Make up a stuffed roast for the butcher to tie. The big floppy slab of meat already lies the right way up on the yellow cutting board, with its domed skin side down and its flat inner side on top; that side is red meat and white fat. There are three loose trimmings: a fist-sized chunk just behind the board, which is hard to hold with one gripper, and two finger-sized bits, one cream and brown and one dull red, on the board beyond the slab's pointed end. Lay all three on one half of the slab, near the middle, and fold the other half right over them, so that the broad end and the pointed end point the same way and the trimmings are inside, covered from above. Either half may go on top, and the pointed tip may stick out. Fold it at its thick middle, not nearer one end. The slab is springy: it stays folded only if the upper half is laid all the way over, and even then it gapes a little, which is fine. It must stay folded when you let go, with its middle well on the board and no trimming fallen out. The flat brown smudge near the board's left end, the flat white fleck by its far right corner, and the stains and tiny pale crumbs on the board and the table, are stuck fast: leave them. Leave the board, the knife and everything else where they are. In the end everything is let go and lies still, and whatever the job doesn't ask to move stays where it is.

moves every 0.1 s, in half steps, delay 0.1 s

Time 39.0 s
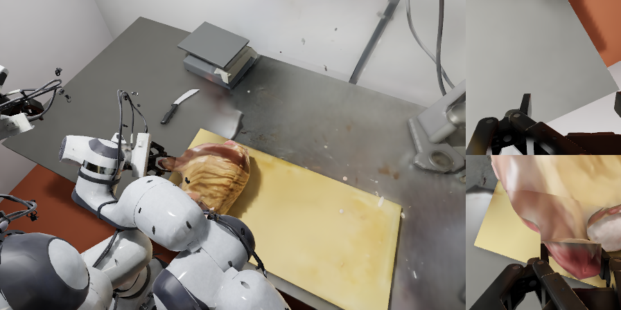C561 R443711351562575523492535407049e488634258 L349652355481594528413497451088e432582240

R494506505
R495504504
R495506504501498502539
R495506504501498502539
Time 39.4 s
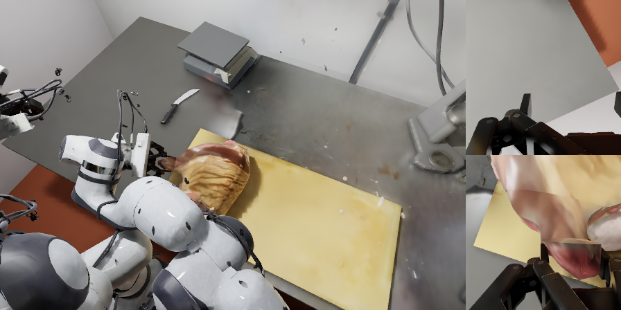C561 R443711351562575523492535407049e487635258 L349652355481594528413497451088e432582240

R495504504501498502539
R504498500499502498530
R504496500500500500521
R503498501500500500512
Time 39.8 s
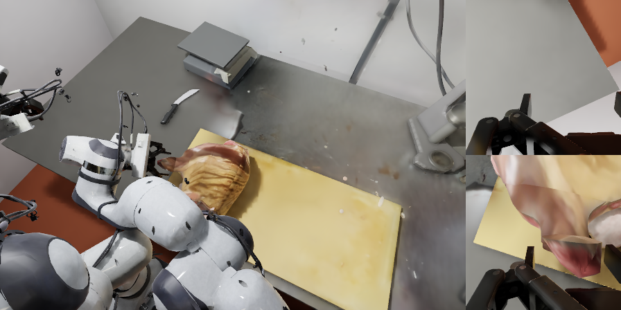C561 R442712352561575523492536407080e487635258 L349652355481594528413497451088e432582240

hold
hold
hold
R486482507502498508500
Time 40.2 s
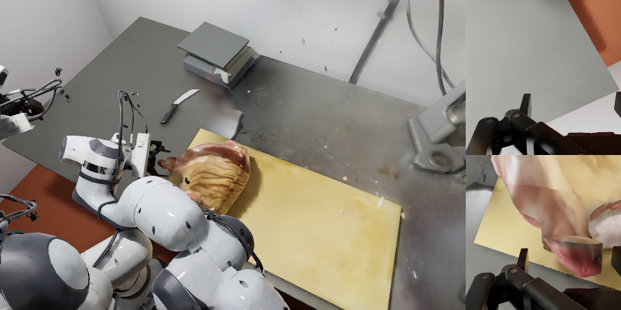C561 R442712352561575523492536407087e488634258 L349652355481594528413497451088e432582240

R470464512501494517500
R458436513501490526500
R457426512501488530500
R468412506502488532500
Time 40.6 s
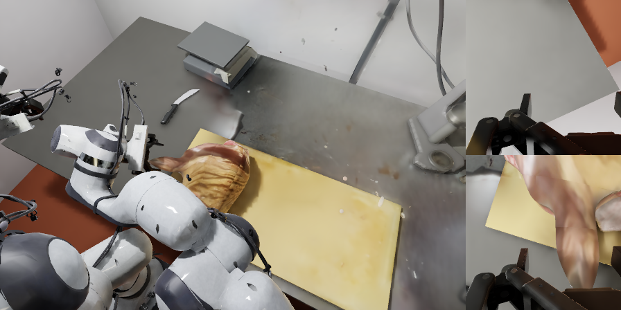C561 R435702355549583527491536407087e491628258 L349652355481594528413497451088e432582240

R483402501502488528500
R516392497501492530500
R537392494500496533500
R582424492495518531500
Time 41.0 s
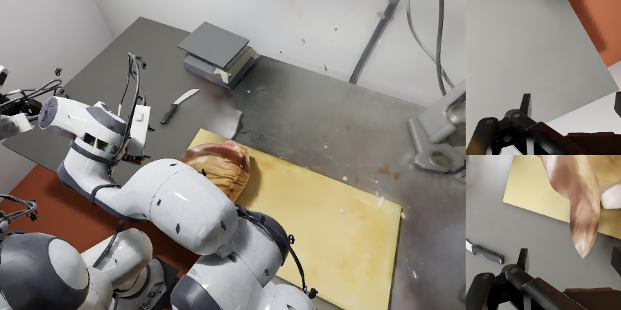C561 R434680356528591531489535407087e503611254 L349652355481594528413497451088e432582240

R603454489487538528500
R611476492485544525500
R616472494487542524500
R612472489489538523500
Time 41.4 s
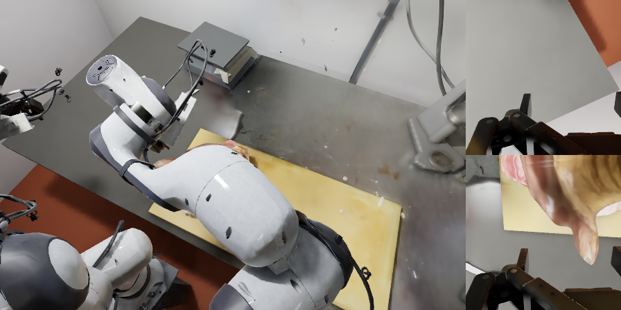C561 R458669356515597518457523413087e519598248 L349652355481594528413497451088e432582240

R602476491489536523500
R568486494492526515500
R542490496495516509500
R507496492497506504500
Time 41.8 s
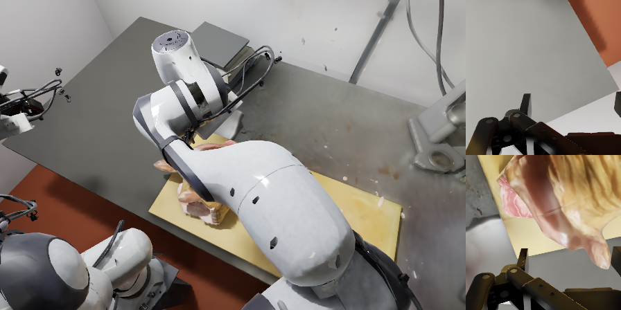C561 R478664355505600508435510424087e528592242 L349652355481594528413497451088e432582240

R502498495
hold
hold
hold
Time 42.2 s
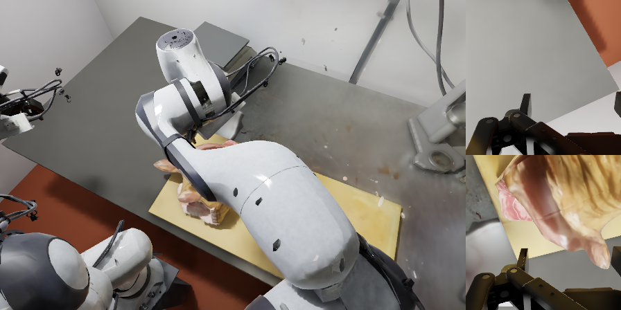C561 R479664354505600507434508425087e529591241 L349652355481594528413497451088e432582240

hold
hold
hold
hold
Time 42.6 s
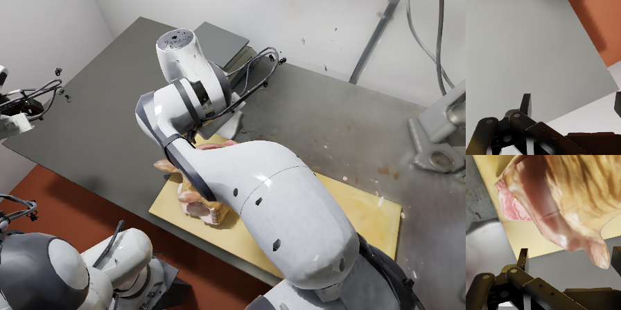C561 R478664354504600507434508425087e529591241 L349652355481594528413497451088e432582240

hold
hold
hold
hold
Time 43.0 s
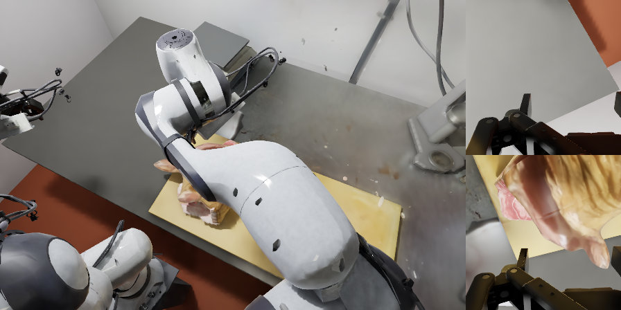C561 R478664354504600507434508425087e529591241 L349652355481594528413497451088e432582240

hold
hold
hold
hold
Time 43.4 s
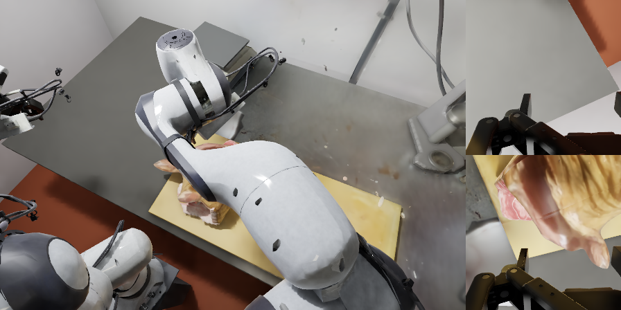C561 R478664354504600507434508425087e529591241 L349652355481594528413497451088e432582240

done
